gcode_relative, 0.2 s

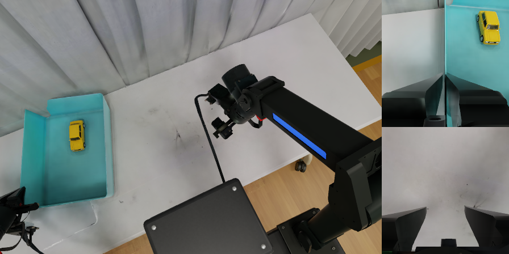R 358 -190 143, 11 14 -98, -31 94 10, 61. L 427 436 98, 70 -26 -67, -26 -96 9, 3. Camera 186 7 844, 28 -12 -95, -40 -92 0

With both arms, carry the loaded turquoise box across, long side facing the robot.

T1 G91 G1 X0.0 Y0.0 Z0.0 A0.0 B0.0 C0.0 S60.0
T2 G91 G1 X3.0 Y-14.1 Z0.1 A0.0 B0.3 C-6.0 S0.0
